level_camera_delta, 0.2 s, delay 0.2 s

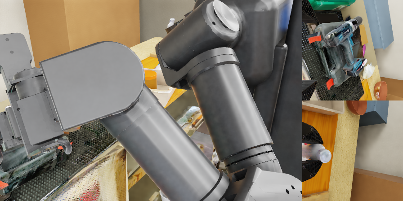R 89 324 1403, -76 53 38, 42 -6 91, 30. L -258 317 475, -50 59 63, 80 2 61, 105. Camera 804, 0 45 89, 100 0 0

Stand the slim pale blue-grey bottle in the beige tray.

R462519327495468497470
